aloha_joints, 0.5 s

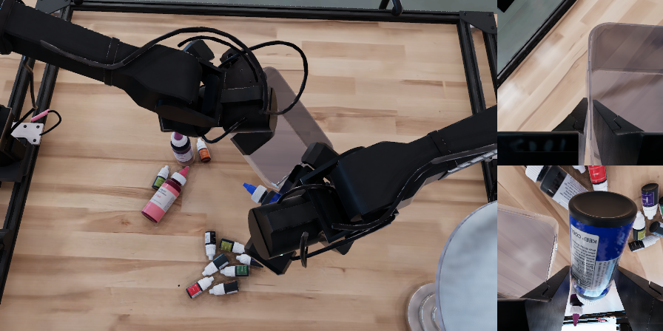R joints 23 117 99 -58 24 -131, -103 -26 131, 29 35 -89, -86 51 -8, 35. L joints -3 110 82 -45 -42 -34, 91 44 138, 66 -25 -71, -65 -66 -37, 3. Camera -295 11 756, 38 1 -93, 4 -100 1
[-0.053, 1.921, 1.435, -0.779, -0.734, -0.596, 0.04, 0.394, 2.042, 1.719, -1.018, 0.417, -2.289, 0.44]

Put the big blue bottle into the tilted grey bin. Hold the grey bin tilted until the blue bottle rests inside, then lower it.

[-0.072, 1.961, 1.509, -0.859, -0.766, -0.612, 0.00, 0.394, 2.042, 1.717, -1.016, 0.417, -2.295, 0.30]
